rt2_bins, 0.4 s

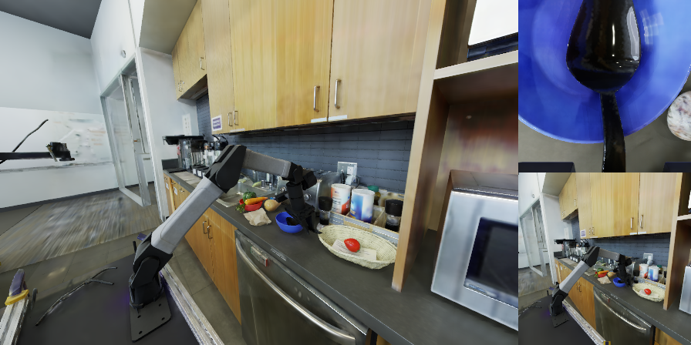R 518 -118 49, 28 -3 -96, 93 -26 28, 17. Camera 10 -450 397, 61 77 -19, 78 -63 -3

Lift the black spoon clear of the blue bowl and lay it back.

0 129 128 128 129 128 127 255
